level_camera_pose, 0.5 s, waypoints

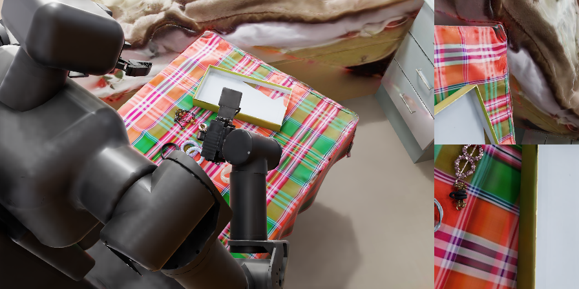R 15 945 571, 6 86 51, 96 9 -27, 60. L -202 776 746, 58 58 57, 69 2 -72, 82. Camera 990, 0 86 51, 100 0 0
R504736393506586551596509473060 L450694436558558557569502428082

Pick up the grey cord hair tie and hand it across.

R503744392506586551596510473057
